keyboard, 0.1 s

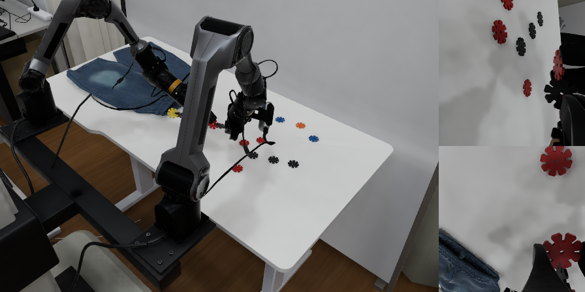R 34 702 903, -25 85 46, -18 43 -89, 31. L -25 690 922, 76 47 -45, 26 -85 -45, 2. Camera 794, 0 66 76, 100 0 0

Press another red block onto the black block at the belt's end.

R> x31 L> s1 x2
